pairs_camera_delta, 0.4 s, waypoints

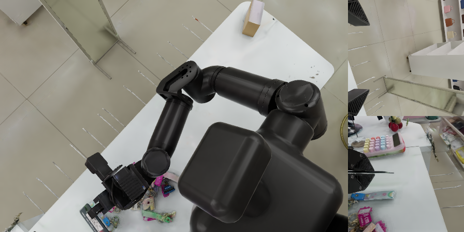R -264 317 872, -56 56 61, 54 -32 78, 3. L -413 327 710, -42 -59 69, 86 -50 10, 103. Camera 1007, 0 -16 -99

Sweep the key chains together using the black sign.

R: position x=+0 y=+5 z=+20 rotation rx=+0.0 ry=+0.1 rz=+0.1 grip=-3
